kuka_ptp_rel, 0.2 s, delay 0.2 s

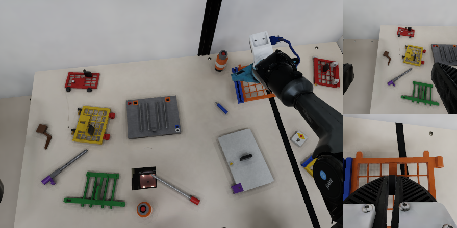R joints 2 112 -81 -33 36 24, 502 -343 80, 51 -31 -81, -7 -95 31, 8. L joints -1 42 -69 -2 70 0, 207 282 340, 79 -4 -61, -2 -100 4, 97. Camera 119 -21 686, 41 -5 -91, -13 -99 0

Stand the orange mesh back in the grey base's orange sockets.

R: PTP_REL {A1 2.47, A2 -0.86, A3 0.15, A4 -1.07, A5 1.08, A6 -6.16}
R: GRIP(0.0)
